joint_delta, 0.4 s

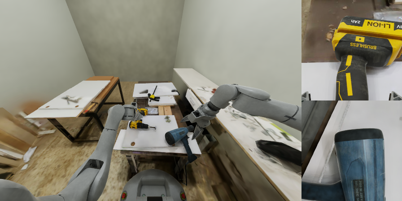R joints -38 -81 -15 -135 1 -25 77, 402 -225 201, 13 24 -96, 92 34 21, 119. L joints 40 4 7 -113 -53 79 53, 603 154 110, 62 1 -78, 0 -100 0, 86. Base. Camera 49 25 704, 81 0 -59, 0 -100 0

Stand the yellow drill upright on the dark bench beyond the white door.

L490501502517500495495502 B500500500
